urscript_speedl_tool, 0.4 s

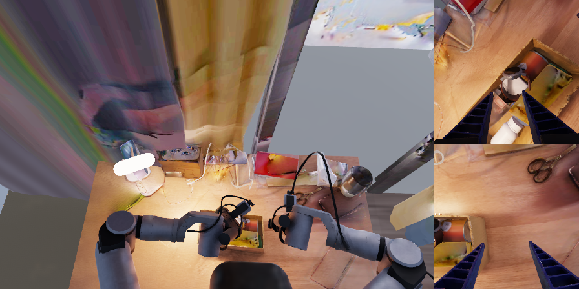R 253 1196 276, 3 95 31, 99 0 -10, 69. L 66 1204 298, 34 86 39, 61 11 -79, 47. Camera 1328, 0 89 46, 100 0 0

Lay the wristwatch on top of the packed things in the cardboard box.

speedl(in_tool([0.000, 0.000, 0.000, 0.00, 0.00, 0.00]), a=5) # right
rq_move(83) # right
speedl(in_tool([-0.001, -0.004, 0.019, 0.04, 0.10, 0.03]), a=5) # left
rq_move(141) # left
